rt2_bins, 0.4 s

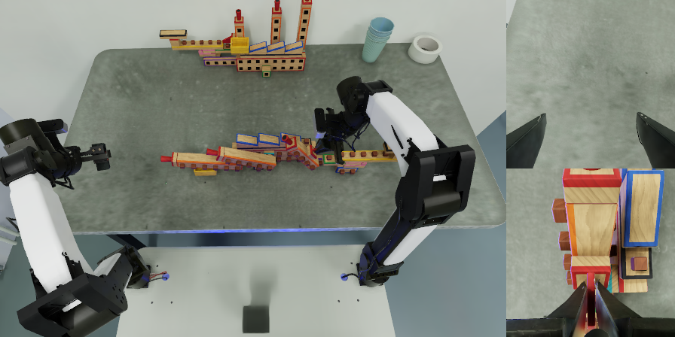R 319 -184 116, 0 40 -91, 100 0 0, 6. L 242 403 204, 56 10 -82, 18 -98 1, 74. Camera -125 -9 823, 48 1 -88, -1 -100 -1

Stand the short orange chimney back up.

0 129 114 124 181 128 128 255 128 128 128 128 128 128 40
